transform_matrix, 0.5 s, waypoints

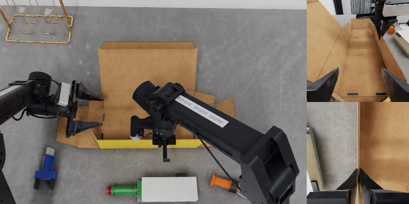R 283 -40 60, -5 0 -100, 100 1 -5, 3. L 360 146 86, 2 -95 -30, -100 -1 -4, 74. Camera 1 -3 853, 45 -1 -89, 1 -100 1
right matrix: -0.013 0.999 -0.047 0.283 1.000 0.013 0.002 -0.040 0.003 -0.047 -0.999 0.060; gripper: 0.003
left matrix: -0.032 -0.999 0.023 0.360 -0.301 -0.013 -0.954 0.146 0.953 -0.038 -0.300 0.086; gripper: 0.074

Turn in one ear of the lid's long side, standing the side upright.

right matrix: -0.007 1.000 -0.025 0.284 1.000 0.007 0.001 -0.040 0.002 -0.025 -1.000 0.060; gripper: 0.000
left matrix: -0.019 -1.000 0.019 0.346 -0.346 -0.012 -0.938 0.148 0.938 -0.024 -0.345 0.067; gripper: 0.075
